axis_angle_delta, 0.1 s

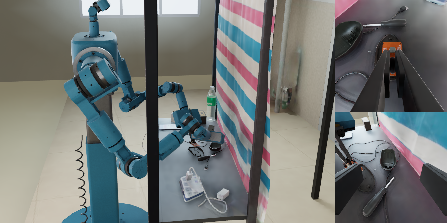R 541 -98 122, 41 78 -47, 88 -47 -1, 72. L 473 41 72, 16 -68 -71, -94 -33 10, 6. Camera 87 -1768 890, 13 93 -34, 99 -14 0

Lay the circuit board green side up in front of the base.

right position: 0.0 0.0 0.0; rotation: 0.75 -0.31 -0.58 0.2
left position: -1.0 -0.5 1.2; rotation: -0.25 0.69 0.68 18.1; gripper: 0.3
